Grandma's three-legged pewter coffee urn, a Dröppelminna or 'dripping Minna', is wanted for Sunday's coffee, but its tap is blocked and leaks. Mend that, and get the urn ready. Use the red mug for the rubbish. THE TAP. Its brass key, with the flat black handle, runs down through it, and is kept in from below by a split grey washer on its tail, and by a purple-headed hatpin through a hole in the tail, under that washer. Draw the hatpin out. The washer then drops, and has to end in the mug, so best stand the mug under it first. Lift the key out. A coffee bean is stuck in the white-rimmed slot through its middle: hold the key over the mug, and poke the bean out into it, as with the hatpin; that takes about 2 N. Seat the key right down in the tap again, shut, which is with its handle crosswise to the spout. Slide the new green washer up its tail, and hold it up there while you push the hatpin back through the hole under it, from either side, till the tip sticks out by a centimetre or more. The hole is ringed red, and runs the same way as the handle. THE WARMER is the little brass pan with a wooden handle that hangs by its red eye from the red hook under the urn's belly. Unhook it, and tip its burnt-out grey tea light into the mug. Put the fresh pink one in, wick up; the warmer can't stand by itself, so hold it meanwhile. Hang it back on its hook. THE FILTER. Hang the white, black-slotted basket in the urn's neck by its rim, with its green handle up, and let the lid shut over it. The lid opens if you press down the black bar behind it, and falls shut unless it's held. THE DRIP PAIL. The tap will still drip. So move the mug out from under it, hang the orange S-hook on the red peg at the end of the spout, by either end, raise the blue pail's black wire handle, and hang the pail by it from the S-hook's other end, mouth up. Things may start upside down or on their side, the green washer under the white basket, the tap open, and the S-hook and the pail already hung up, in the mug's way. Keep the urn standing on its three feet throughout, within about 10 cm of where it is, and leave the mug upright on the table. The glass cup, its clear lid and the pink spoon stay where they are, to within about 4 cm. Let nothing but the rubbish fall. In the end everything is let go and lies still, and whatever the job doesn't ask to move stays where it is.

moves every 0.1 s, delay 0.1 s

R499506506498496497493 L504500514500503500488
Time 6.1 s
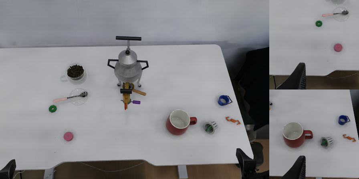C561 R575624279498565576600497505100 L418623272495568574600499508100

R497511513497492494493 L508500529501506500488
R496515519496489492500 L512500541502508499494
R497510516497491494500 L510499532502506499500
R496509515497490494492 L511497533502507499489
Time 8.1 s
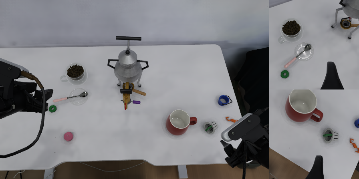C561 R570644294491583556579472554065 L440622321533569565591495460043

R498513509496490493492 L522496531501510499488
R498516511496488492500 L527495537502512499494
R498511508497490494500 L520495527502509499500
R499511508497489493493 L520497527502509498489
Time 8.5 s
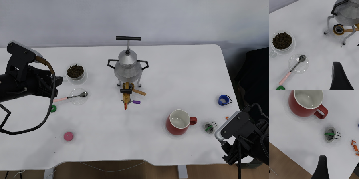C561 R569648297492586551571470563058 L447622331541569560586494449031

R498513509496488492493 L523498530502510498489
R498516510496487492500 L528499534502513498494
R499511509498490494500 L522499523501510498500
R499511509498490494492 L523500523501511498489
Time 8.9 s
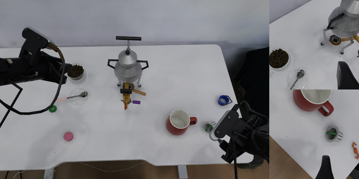C561 R569653299492589546561468572051 L453622342548567557580494441020

R499514509496489493492 L526501526501512498489
R499517509496487492500 L530502532502514498495
R499511508498489493500 L523501522501510498500
R499510510498489494492 L523501522501511497500
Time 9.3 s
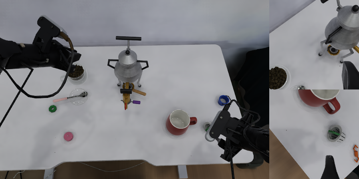C561 R569657300494591541551468580044 L459623351554565553573494432009

R500513510497488493492 L526502525501513496500
R500515512496485492500 L530503530503515496500
R500510511498489494500 L523502520502511497500
R500510512498488495493 L524503520502511497500
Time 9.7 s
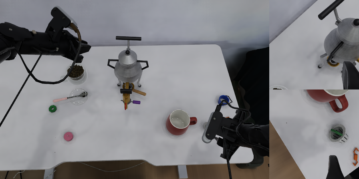C561 R569662302496594535539470587037 L465625361562563547564494423009

R500513512497487494493 L527504524503513496500
R500515514497485493500 L531505529503515496500
R500511511498490495500 L523504519502511496500
R501511511498489495492 L524504518502511496500
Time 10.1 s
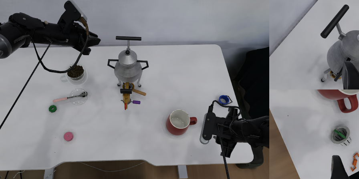C561 R569667304497596529526472592030 L472627370569560541554495416009

R501514511497487495492 L527506522504513495500
R501517512496485494500 L531507527505515495500
R503519514496483493500 L532511526505516494500
R504521515496482493500 L533513525505516494500
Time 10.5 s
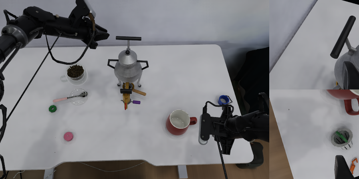C561 R570672306499597524513476596023 L479631380576556534543497410009

R504518513496484494500 L528511519504514494500
R504520514495483494500 L519505508502509496500
R505524515494481493500 L511499500501505497500
R507528516493478493500 L507495497500503498500
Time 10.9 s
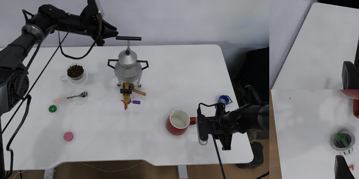C561 R571678309502598518494482598023 L485636387581552527532499405009

R507529516493477493500 L506494497500503498500
R507528515493477494500 L506495497
R507525513494480495500 L506496496
R506521511495483496500 L505497497
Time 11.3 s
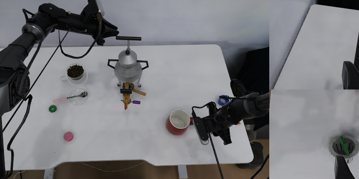C561 R573688314506599511471492595023 L486635387582551526530499405009

R504514507497489497500 L503498498
R503511506497491498500 L502498499
R503511505497491498500
R503511505497491498500
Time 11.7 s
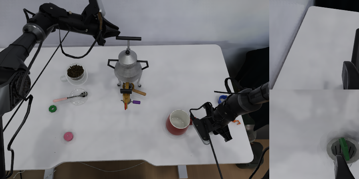C561 R574692316507599508459496591023 L487635386583550525529499404009

R503511504497493498500
R503510504497493498500
R504510504497492498500
R504510503497492497500
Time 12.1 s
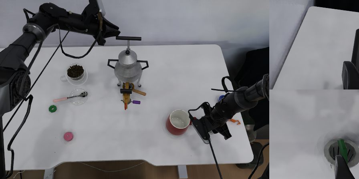C561 R575695318508599506453498588023 L487634386583550525529499404009

R503507501498494498500
R503505499498497498500
R502503499
R502503499
